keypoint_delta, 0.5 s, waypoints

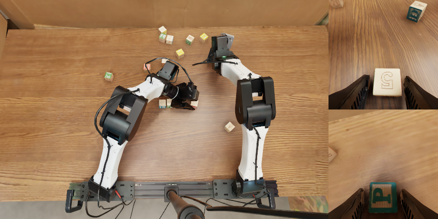R 264 872 575, 24 71 66, 94 -1 -33, 48. L 127 870 328, 80 56 -20, -24 0 -97, 43. Camera 893, 0 95 32, 100 0 0

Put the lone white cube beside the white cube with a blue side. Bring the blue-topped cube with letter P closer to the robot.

R500502500524498492474499509 L500493500504503525494501483
